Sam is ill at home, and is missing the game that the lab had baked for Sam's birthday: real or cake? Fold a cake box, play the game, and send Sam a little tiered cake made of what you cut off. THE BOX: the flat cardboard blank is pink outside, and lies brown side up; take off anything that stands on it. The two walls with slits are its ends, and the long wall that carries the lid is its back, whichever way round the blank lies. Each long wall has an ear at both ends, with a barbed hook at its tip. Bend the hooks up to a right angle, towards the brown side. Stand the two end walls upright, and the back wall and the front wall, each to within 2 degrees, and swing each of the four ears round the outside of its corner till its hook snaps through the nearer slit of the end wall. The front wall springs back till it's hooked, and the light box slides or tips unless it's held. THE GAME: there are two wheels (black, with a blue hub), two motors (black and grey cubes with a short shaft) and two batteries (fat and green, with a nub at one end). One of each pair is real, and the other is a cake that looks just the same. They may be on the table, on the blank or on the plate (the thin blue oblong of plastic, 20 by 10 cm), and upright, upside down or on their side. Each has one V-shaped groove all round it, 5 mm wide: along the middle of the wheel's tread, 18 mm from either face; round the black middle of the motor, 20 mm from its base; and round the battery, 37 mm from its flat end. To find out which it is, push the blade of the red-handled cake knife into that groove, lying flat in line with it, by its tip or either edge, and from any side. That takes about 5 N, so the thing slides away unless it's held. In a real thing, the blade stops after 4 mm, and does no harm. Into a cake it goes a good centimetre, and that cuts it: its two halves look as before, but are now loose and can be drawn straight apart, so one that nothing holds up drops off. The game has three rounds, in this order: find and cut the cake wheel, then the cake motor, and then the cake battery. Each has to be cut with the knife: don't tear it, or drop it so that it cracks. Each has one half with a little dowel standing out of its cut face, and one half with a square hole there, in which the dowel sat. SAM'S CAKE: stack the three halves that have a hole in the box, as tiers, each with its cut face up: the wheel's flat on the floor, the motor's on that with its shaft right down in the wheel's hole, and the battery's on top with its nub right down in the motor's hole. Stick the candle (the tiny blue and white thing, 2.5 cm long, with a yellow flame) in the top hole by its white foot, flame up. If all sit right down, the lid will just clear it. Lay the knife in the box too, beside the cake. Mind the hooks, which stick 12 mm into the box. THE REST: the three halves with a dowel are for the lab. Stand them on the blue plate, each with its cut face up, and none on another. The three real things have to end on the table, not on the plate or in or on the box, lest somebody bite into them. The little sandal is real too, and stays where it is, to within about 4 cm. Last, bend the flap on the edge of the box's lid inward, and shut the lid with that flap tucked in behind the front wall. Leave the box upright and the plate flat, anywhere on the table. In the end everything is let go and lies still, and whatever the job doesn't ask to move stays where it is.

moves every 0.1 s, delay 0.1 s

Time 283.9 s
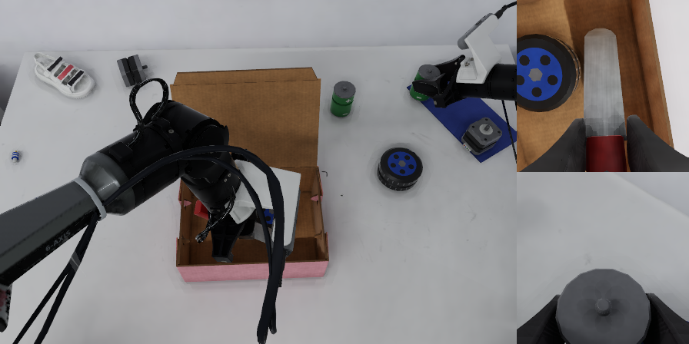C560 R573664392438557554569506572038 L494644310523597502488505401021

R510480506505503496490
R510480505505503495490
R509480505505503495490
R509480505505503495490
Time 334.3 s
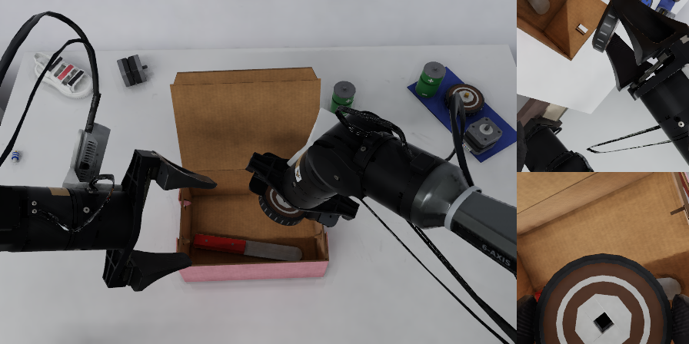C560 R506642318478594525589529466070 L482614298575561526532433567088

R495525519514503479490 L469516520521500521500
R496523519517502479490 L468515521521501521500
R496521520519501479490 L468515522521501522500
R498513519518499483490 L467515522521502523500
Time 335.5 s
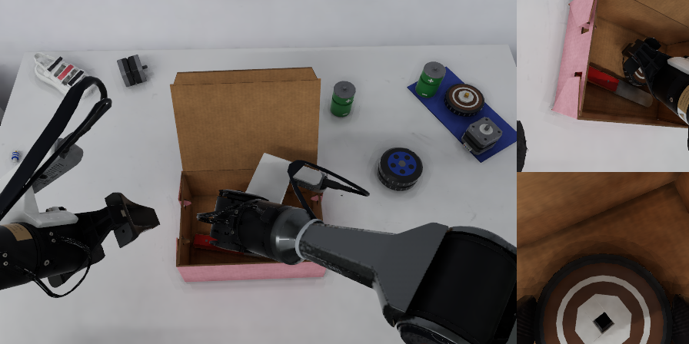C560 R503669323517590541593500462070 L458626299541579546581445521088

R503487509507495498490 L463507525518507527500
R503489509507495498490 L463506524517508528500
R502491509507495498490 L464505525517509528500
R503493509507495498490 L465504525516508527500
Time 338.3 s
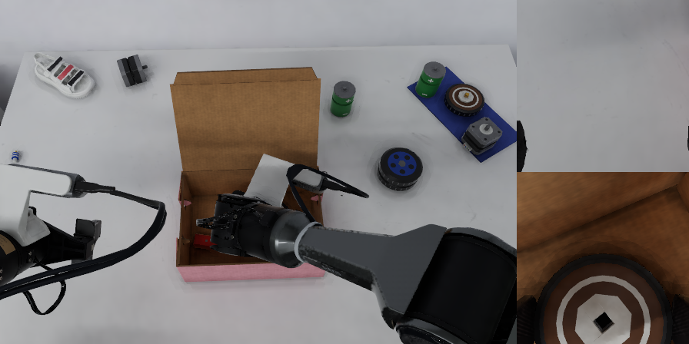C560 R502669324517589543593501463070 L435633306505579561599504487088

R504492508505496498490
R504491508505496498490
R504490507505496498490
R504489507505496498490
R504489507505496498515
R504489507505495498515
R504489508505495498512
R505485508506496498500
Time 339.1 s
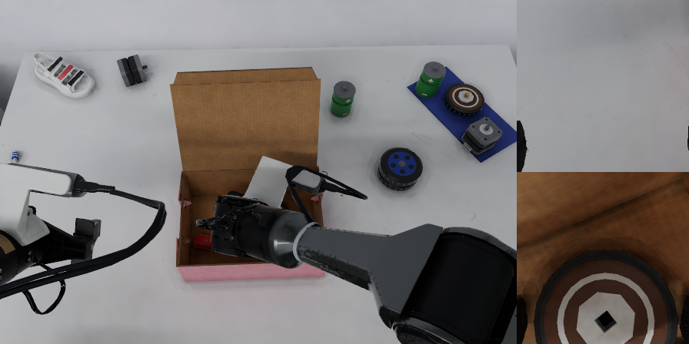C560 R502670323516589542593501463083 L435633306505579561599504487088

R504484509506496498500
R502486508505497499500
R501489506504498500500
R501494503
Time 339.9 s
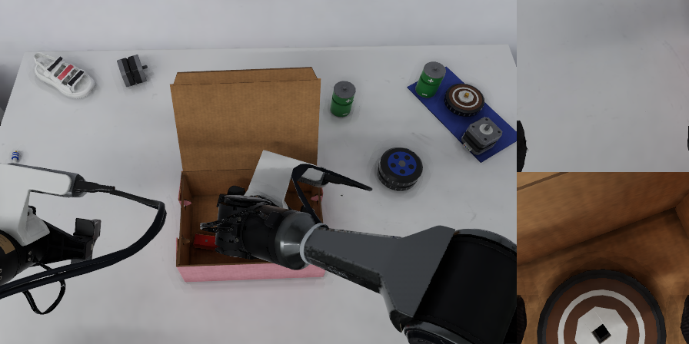C560 R503667326516587547594501467083 L435633306505579561599504487088

R497472491
R496468488
R498464491500497500500
R501462494500494500500
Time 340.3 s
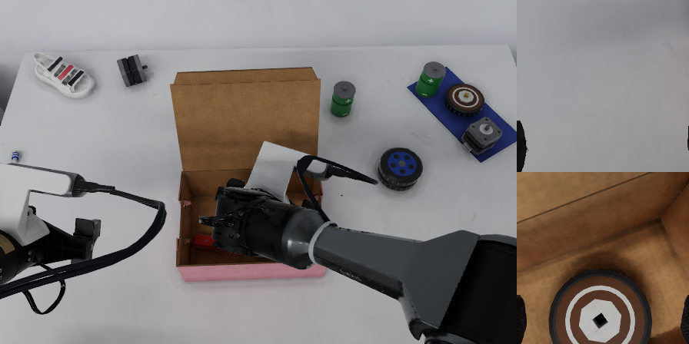C560 R503658324516586548594502467083 L435633306505579561599504487088

R513455501501491499500
R524449508501488499500
R539452514501487499500
R549460517501486498500
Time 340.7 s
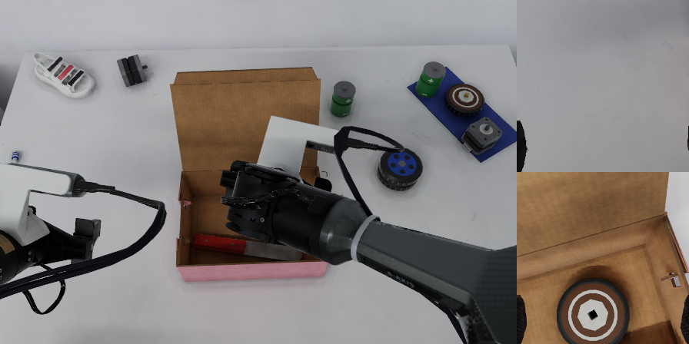C560 R508642325510585551597503477083 L435633306505579561599504487088

R546474517501487498495
R538483516501487499495
R531488516502488501500
R517494512501490501500
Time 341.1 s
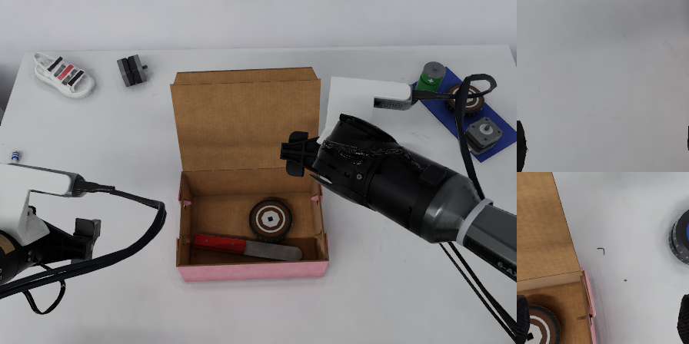C560 R526631330507585553599500488079 L435633306505579561599504487088

R516496513502491502500
R520496515502490502500
R526495519502489502500
R516496516502491503500
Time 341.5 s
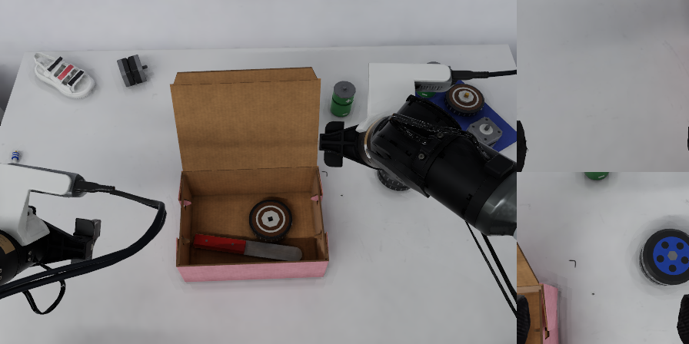C560 R537629333503585553600499496079 L435633306505579561599504487088

R516497517502490503494
R519498518503490503494
R525497522504489503500
R515497519504491504500
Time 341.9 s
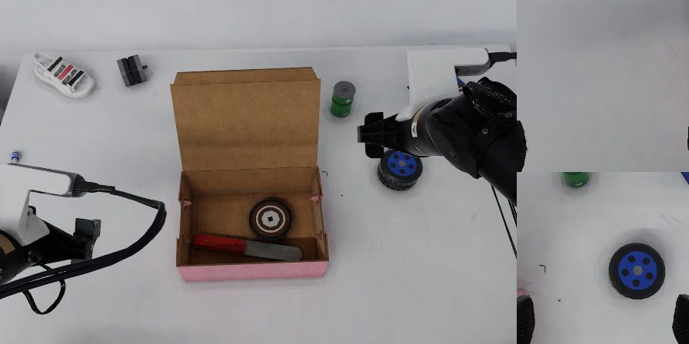C560 R548628337500585552600498504074 L435633306505579561599504487088

R515498520504491504500
R519498522505491504500
R526498526505490504500
R517498523505492505500
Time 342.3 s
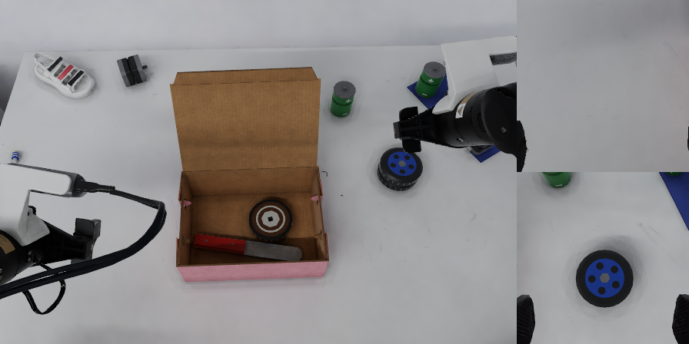C560 R558628340495585552599498514074 L435633306505579561599504487088

R517499524506493505494
R521501528506493505494
R528503532506492505500
R519501529506494505500
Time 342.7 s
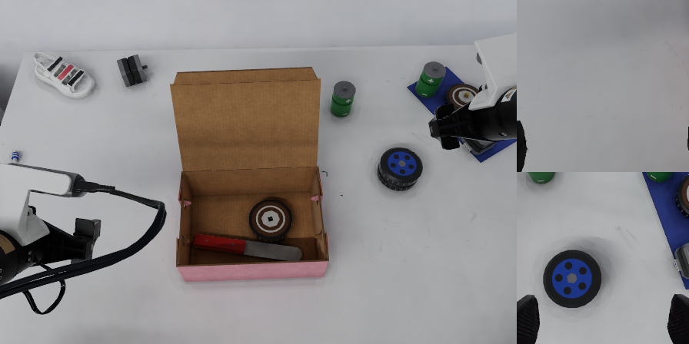C560 R568629342490585551597498523069 L435633306505579561599504487088

R520502528506494505500
R523505528506494505500
R530508530506493505500
R520505526505496505500
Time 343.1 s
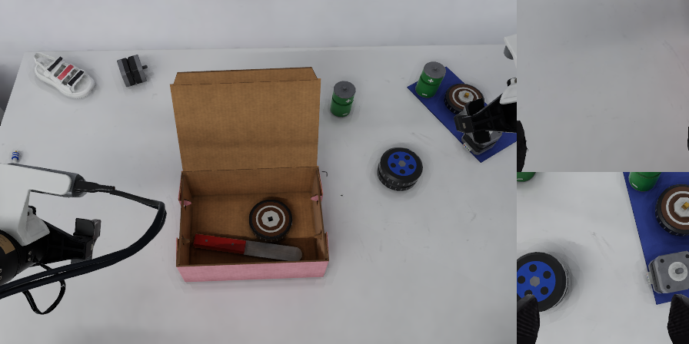C560 R578631347484584551595498533069 L435633306505579561599504487088

R519508525505496505495
R521511526505495506495
R527515527505494506500
R519511524505497506500
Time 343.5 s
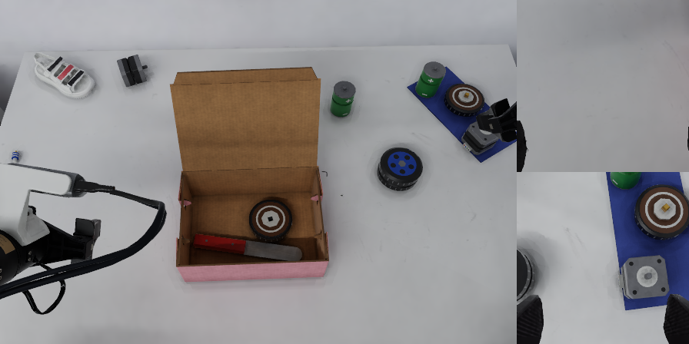C560 R588636351480584550591497541064 L435633306505579561599504487088

R513512522505497506500
R508513520505498506500
R507513520505498507500
R505511519505499507500
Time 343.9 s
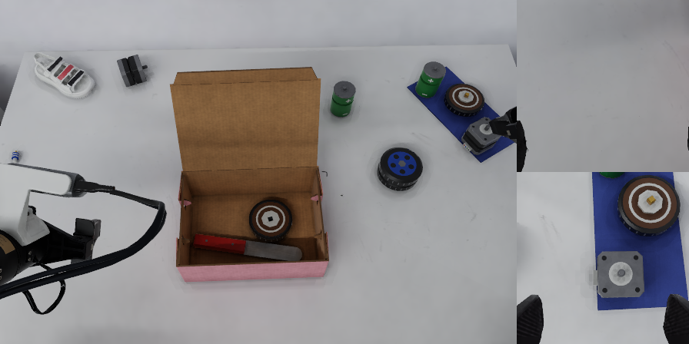C560 R595642354477584549588497547064 L435633306505579561599504487088

R503506518506500507500
R500504516505501507500
R498503516505502507500
R497503515505502507500
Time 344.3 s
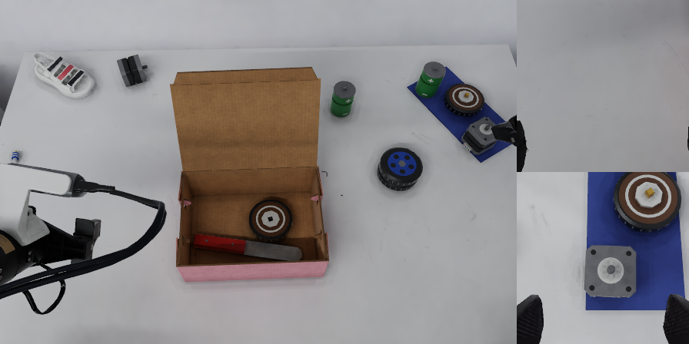C560 R597647355474584548586497551064 L435633306505579561599504487088

R497503515505502507500
R498503515505503507500
R498504515505503507500
R498502514505504506500
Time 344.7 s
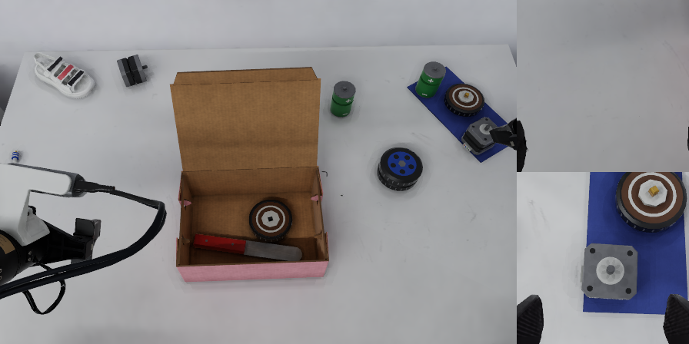C560 R597649355472583548584498554064 L435633306505579561599504487088

R497499514504505506500
R497498513504505507500
R496498512504505507500
R496497512504505507500
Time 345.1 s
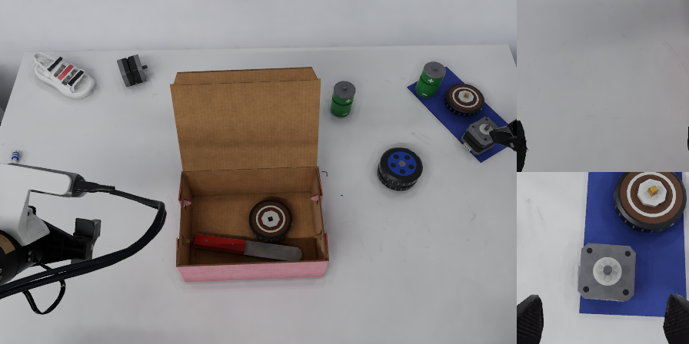C560 R598650356472583548584497555064 L435633306505579561599504487088

R496497512504505507500
R496497511503505506500
R497496508503504504500
R498496506502502503500
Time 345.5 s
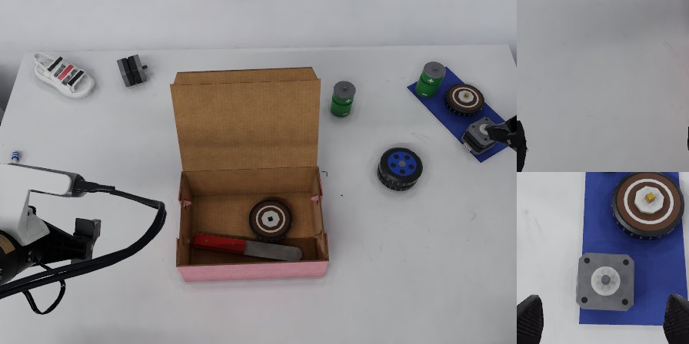C560 R597650357470581550585499552064 L435633306505579561599504487088

R498497504
R498498502
R499498501
hold
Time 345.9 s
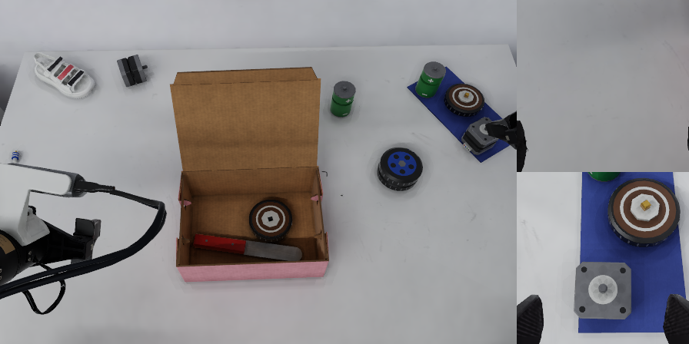C560 R597650359470580552586500550064 L435633306505579561599504487088

hold
hold
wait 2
R498510503
R496519506
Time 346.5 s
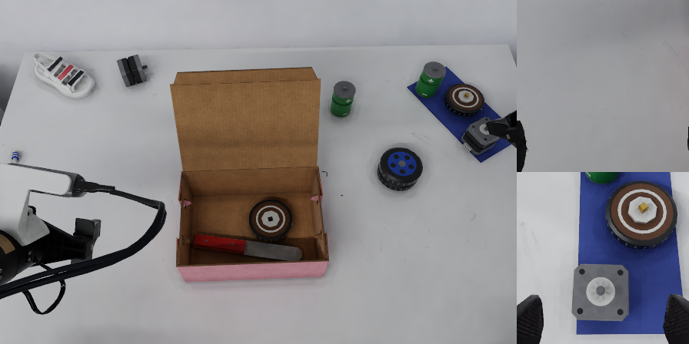C560 R597650359470580552586500550064 L435633306505579561599504487088

R495524508
R495524508
R494522505
R495515502
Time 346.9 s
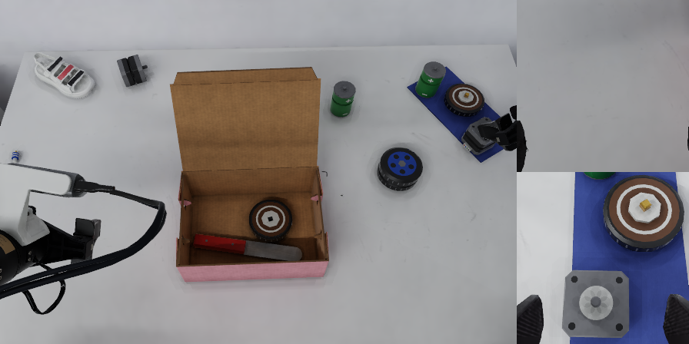C560 R596656362469580552586500550064 L435633306505579561599504487088

R496512501
R497511501
R496511501
R495511500
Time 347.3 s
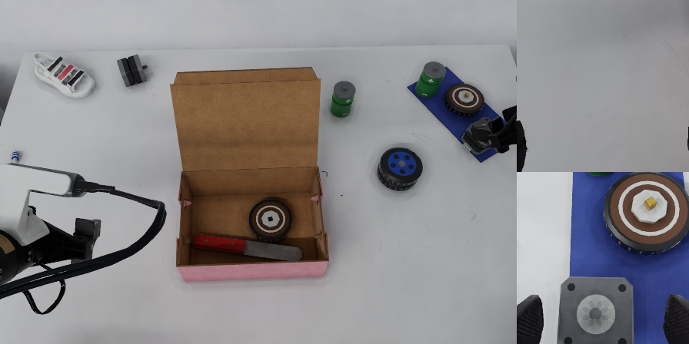C560 R595660363469580552587500550064 L435633306505579561599504487088

R495511500
R495511500
R496509499
R496506498
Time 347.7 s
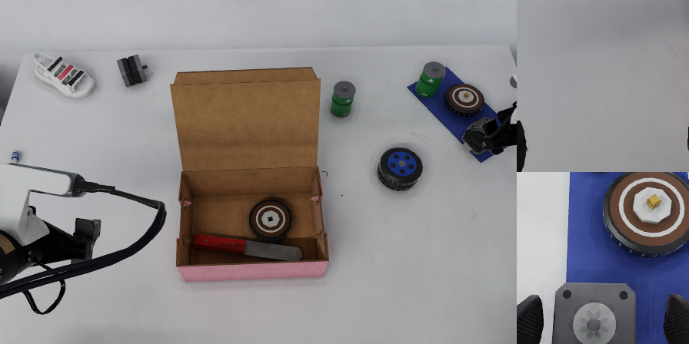C560 R595662364470579553587500550064 L435633306505579561599504487088

R497504497
R497503497
R497503497
R497503497
R497502497
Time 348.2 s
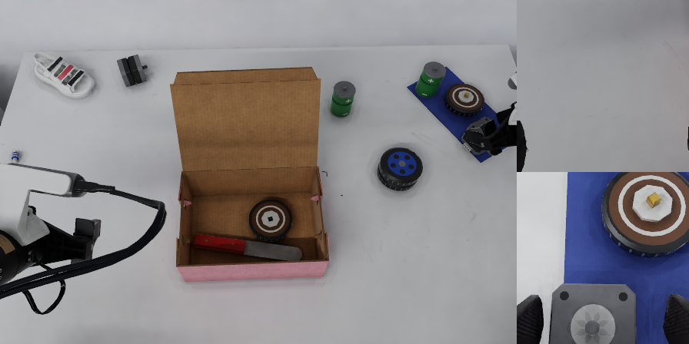C560 R595663364470580553587500550064 L435633306505579561599504487088

R498501498
hold
hold
hold
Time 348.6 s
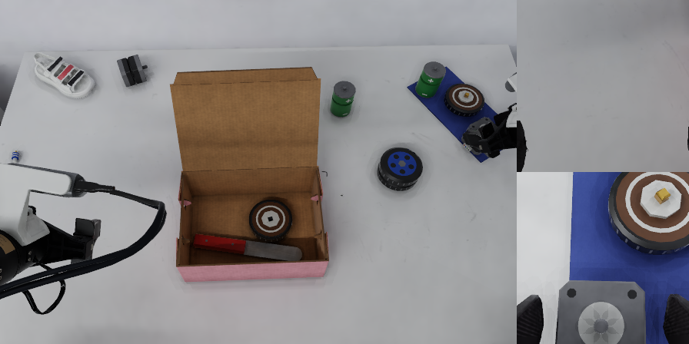C560 R594664364470580552586500550064 L435633306505579561599504487088

R500499500500501500460 L510492499499502494500
R500499500500501500460 L521485497498503488500
R500499500500501500460 L531478495497505482500
R500498500500501500460 L537477493495507478500
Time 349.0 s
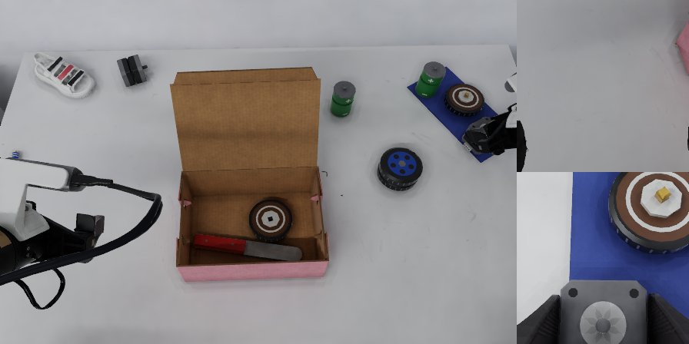C560 R594664364470580552586500550043 L438630306511579561599497486088

R500499500500501500460 L539475492495508477494
R500499500500500500460 L542474491495508476494
L531483492496506483500
R500492500 L531482492496506483500
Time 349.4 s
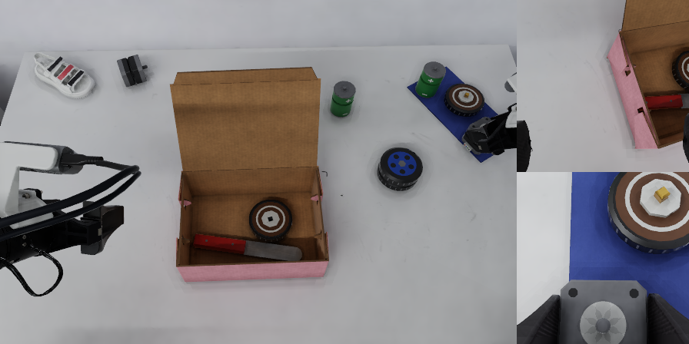C560 R594664364470580552587500550042 L449621305532576557595475480083

R501486500 L535479491495507480500
R500487500 L529483493496506483500
R499483501 L532480492496506481492
R500480501 L536477491495507479492
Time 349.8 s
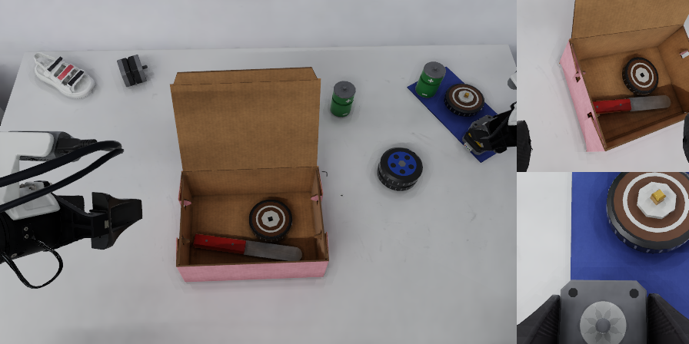C560 R594662363471580552587500549042 L456616304546571553589460476081

R500484501 L531481491496506482500
R491483495499504506490 L534478490496507481500
R482482489497510511490 L538475489495508478500
R484487490497509510490 L532479489495508481500
